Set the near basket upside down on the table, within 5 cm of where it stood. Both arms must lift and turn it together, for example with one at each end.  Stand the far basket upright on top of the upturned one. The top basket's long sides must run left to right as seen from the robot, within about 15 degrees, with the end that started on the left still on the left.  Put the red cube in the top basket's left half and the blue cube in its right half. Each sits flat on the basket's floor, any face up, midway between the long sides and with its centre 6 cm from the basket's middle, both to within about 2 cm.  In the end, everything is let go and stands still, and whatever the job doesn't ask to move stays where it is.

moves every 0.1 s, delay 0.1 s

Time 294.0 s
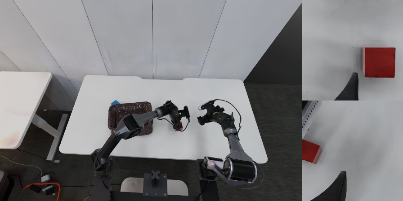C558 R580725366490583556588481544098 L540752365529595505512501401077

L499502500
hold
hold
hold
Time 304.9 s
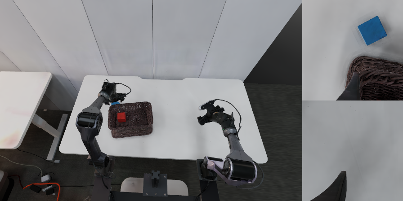C558 R580725366490583556588481544098 L432736397490598520595504530075

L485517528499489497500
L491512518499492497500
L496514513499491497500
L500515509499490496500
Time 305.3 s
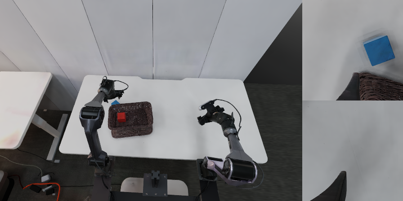C558 R580725366490583556588481544098 L427742406489598517592504539075

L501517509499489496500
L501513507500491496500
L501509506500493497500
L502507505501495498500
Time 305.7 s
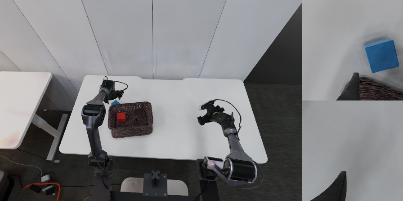C558 R580725366490583556588481544098 L427749407490599513588503547075

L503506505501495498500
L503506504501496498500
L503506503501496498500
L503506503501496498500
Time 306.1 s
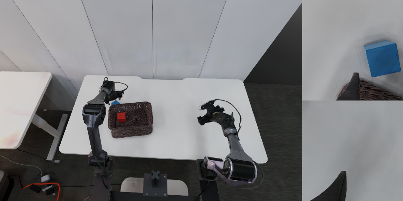C558 R580725366490583556588481544098 L427751408490599513586502550075

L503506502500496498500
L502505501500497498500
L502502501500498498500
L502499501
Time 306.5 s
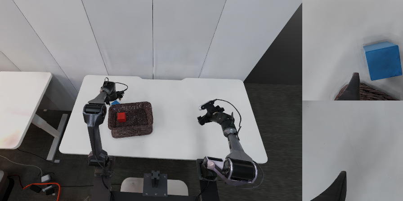C558 R580725366490583556588481544098 L427754409491599512585502552075

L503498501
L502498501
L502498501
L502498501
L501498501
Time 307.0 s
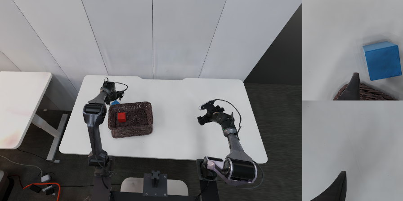C558 R580725366490583556588481544098 L427754409491599512585501553075

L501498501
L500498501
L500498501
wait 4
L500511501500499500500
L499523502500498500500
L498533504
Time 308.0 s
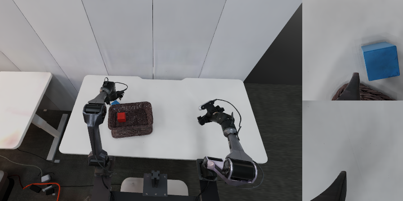C558 R580725366490583556588481544098 L428755410492599514584499554075

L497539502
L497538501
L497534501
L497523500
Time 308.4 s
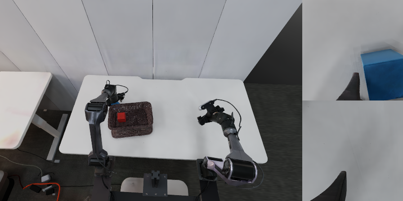C558 R580725366490583556588481544098 L427766411492599513583499555075

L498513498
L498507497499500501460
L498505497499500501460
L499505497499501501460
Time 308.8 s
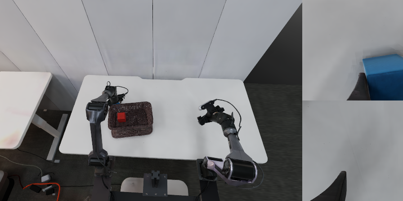C558 R580725366490583556588481544098 L427768411492599513583499556049

L499505497499501501460
L499505497499501501460
L499505497499501501460
L500495496
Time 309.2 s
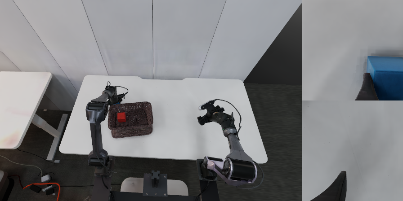C558 R580725366490583556588481544098 L427768411492599514583499556049

L501486495
L502477494
L503467494
L504461496
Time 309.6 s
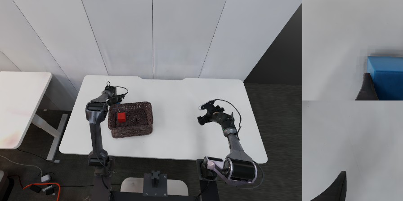C558 R580725366490583556588481544098 L426766410491599512583500555049

L505461498
L505471500
L505480502
L505486503
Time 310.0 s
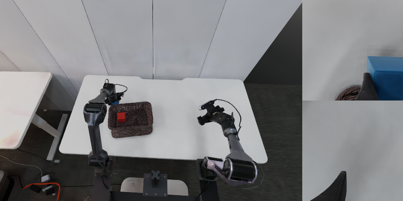C558 R580725366490583556588481544098 L426758408491599511583502556049

L505488504
L505488504
L505488504
L505490503
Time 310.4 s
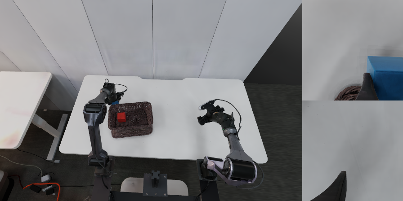C558 R580725366490583556588481544098 L426757408491599511583501556049

L503493502
L502497501
hold
hold
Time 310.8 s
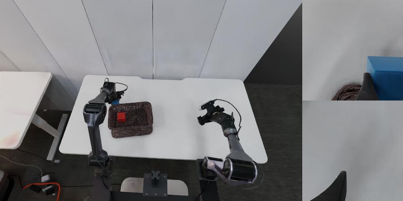C558 R580725366490583556588481544098 L427755409491599513583500555049

hold
L504488500501502500490
L507475501502505501490
L514466502503509502490
L520462502504513502490
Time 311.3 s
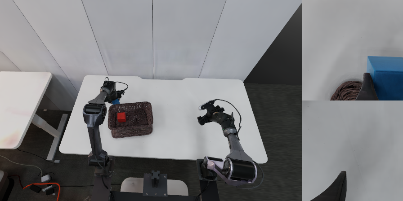C558 R580725366490583556588481544099 L429750409491599514585500553049

L525465500504515503490
L526468498504516503490
L528471494504515503490
L529473491503515502490
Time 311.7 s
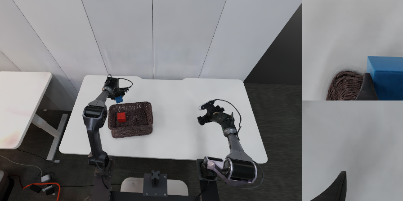C558 R580725366490583556588481544099 L438739409493598520592499539049

L530477487502515502490
L530481483501514502490
L530487478499513501490
L530492474498513501490
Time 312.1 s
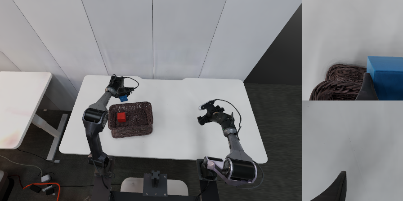C558 R580725366490583556588481544099 L448730405496597524597498523049

L529497471497512501490
L529500469496512500490
L529503467495512500490
L529505467495511500490
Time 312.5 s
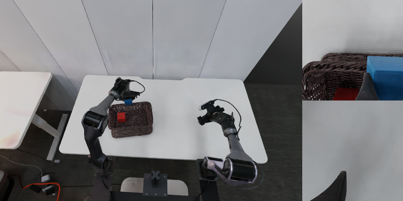C558 R580725366490583556588481544099 L458727395499597522600499508049

L528507466495512500490
L527509467496512500490
L526514468496512500490
L526517470496512500490
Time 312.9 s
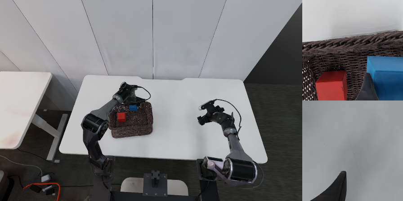C558 R580725366490583556588481544099 L467729384502598517600499494049

L517514481498508499490
L512519488499506499490
L509522493500504499490
L509524494500504500490
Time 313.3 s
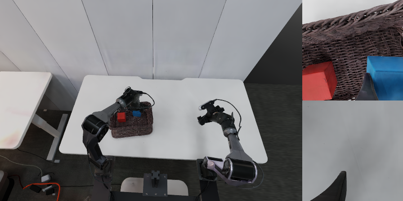C558 R580725366490583556588481544099 L473733377503599514599499485049

L507519496
L503519498
L501519500
L500520500
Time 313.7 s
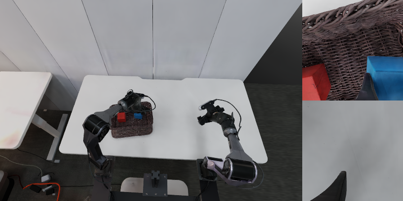C558 R580725366490583556588481544099 L475738375504599514598498482049

L500519500
L500516500
L500515500
L500515500
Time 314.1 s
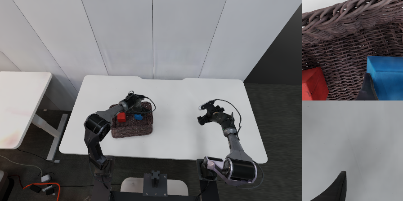C558 R580725366490583556588481544099 L475741375504599514598498482049

L499516500
L499514500
L499511500
L499509500
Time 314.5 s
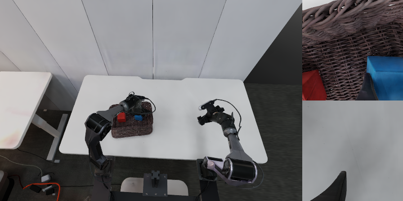C558 R580725366490583556588481544099 L475744375504599514598498481049

L499508500500500500519
L499508500499500500519
L499506500499500501516
L498504500
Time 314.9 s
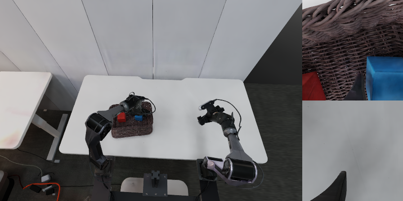C558 R580725366490583556588481544099 L475745375504599514598498481066

L499502500
hold
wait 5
L499489499
L499478499
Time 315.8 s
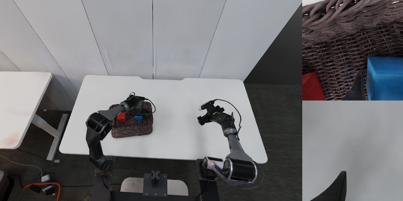C558 R580725366490583556588481544099 L475746375504599513598499481067

L498466499
L497458498
L486462498501500499500
L475468498500501498500
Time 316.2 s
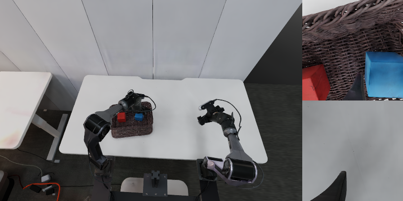C558 R580725366490583556588481544099 L474737375504599513598499482067

L465478498
L462484498500501497500
L460490496
L459493495500502498500
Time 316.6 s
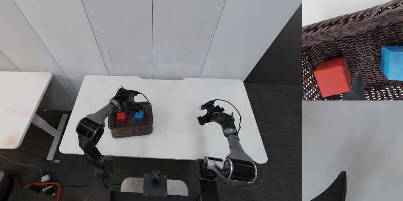C558 R580725366490583556588481544099 L464730376506599514598497481067

L459495495501502498500
L460495495502502498500
L460495496503501498500
L461494498504501498500
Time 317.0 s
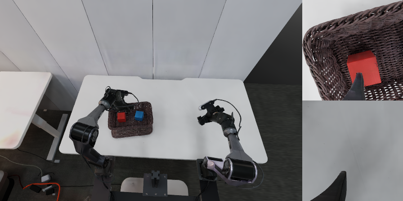C558 R580725366490583556588481544099 L448728375507599514598495480067

L461494499505501499500
L461494498505501499500
L461495498505500499500
L460495498505500499500
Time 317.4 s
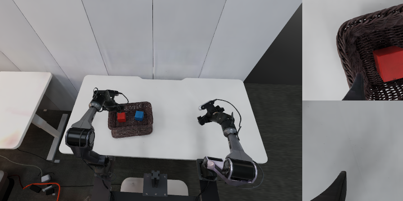C558 R580725366490583556588481544099 L436727375508598517598495480067

L461496498506500500500
L461496497506500500500
L461496497507500500500
L461496497507500500500
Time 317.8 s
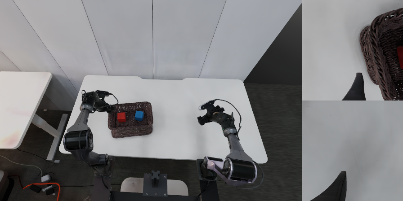C558 R580725366490583556588481544099 L420726374508597522598496481067

L474496498505500500500
L478497498505500501500
L479497498505499501500
L478497498505499501500
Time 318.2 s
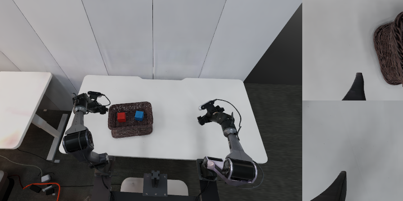C558 R580725366490583556588481544099 L411726373508596526598497481067

L484497499504500501500
L487497499504500500500
L488497499504500500500
L489498499504499500500
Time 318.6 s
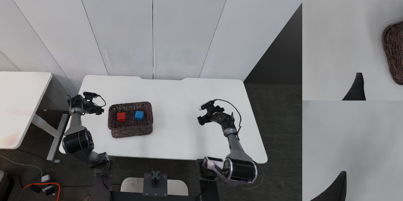C558 R580725366490583556588481544099 L406725373507596528598498481067

L490498500504499501500
L491498500503499501500
L491497500503499501500
L491497499503500500500
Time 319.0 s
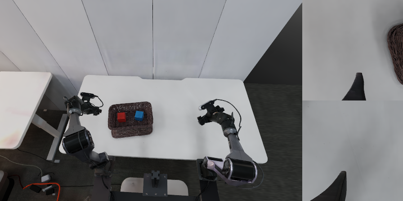C558 R580725366490583556588481544099 L402725372506595530598499482067

L493497500
L496497501
L499498501
L500498501
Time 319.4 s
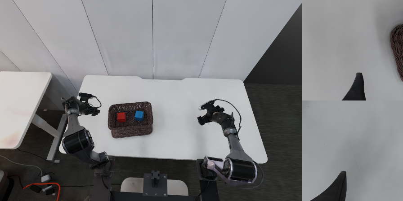C558 R580725366490583556588481544099 L401725372506595531598499481067

L500498501
L500498501
hold
hold
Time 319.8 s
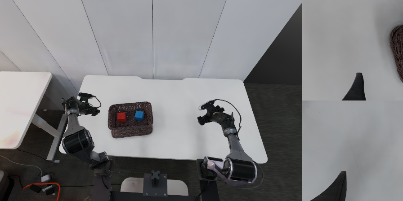C558 R580725366490583556588481544099 L401725372507595532598499482067

hold
hold
hold
hold
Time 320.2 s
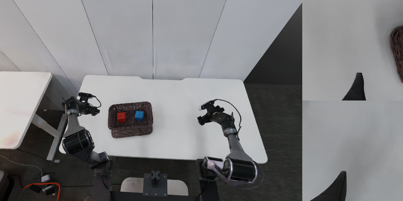C558 R580725366490583556588481544099 L401725372507594532598499482067

hold
hold
hold
hold
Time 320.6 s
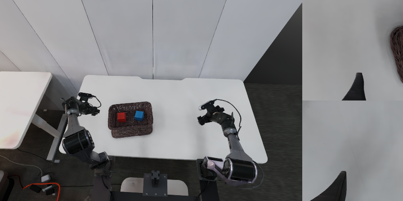C558 R580725366490583556588481544099 L401725372507594532598499482067

hold
hold
hold
hold
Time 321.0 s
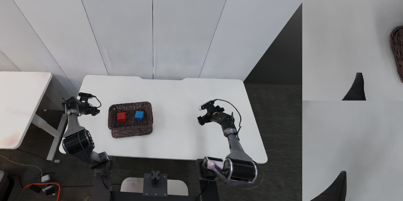C558 R580725366490583556588481544099 L401725372507594532598499482067

hold
hold
hold
hold
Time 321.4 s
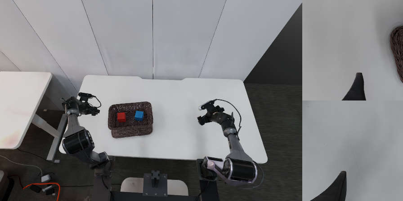C558 R580725366490583556588481544099 L401725372507594532598499482067

done
